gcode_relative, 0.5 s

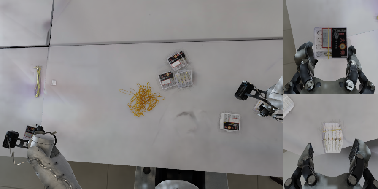R 377 -331 73, -8 -14 -99, 87 -50 1, 91. L 212 698 75, 15 69 -71, 98 -21 0, 75. Camera 302 27 916, 13 18 -98, 3 -98 -18

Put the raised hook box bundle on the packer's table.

T1 G91 G1 X-2.5 Y-1.5 Z-19.7 A0.0 B0.2 C-0.1 S92.0
T2 G91 G1 X-2.4 Y70.6 Z-26.4 A0.1 B0.1 C11.0 S35.2
